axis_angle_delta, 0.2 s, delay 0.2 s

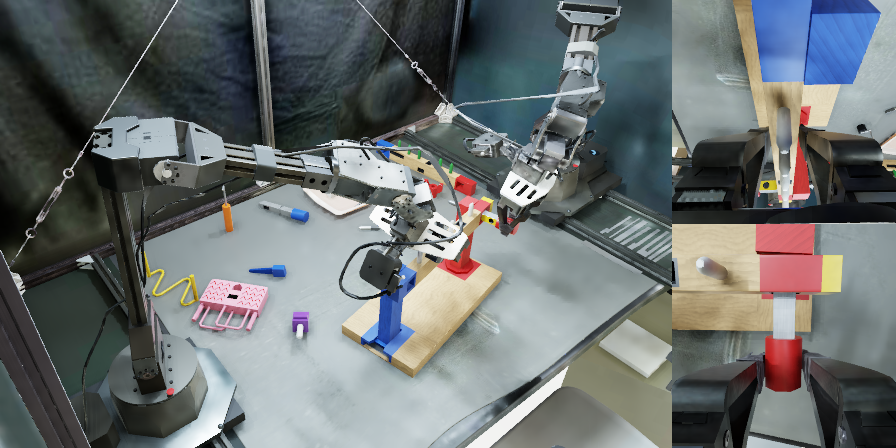R -136 -138 156, 24 7 -97, 22 -98 -1, 23. L -111 23 162, 11 -49 -86, 98 20 2, 20. Camera -573 586 755, 63 -49 -60, -62 -79 0

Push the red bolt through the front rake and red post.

right position: 2.7 1.0 0.0; rotation: 0.05 -0.55 -0.83 3.7; gripper: 0.0
left rotation: -0.97 0.01 -0.24 0.1; gripper: 0.0
